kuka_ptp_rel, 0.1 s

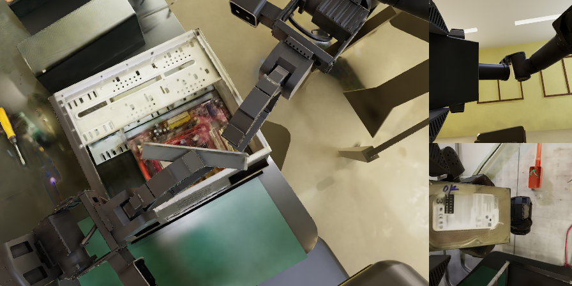R joints -76 -57 74 -88 -162 78 -3, 324 -43 363, -37 90 -22, 12 -19 -97, 108. L joints -17 29 -13 -104 -33 -64 -21, 335 -25 358, 5 -98 21, 12 -21 -97, 99. Camera 194 53 954, 25 -15 -96, -51 -86 0

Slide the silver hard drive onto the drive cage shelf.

R: PTP_REL {A1 -0.12, A2 -0.02, A3 0.38, A4 -0.77, A5 0.03, A6 -0.81, A7 0.12}
L: GRIP(58.1)
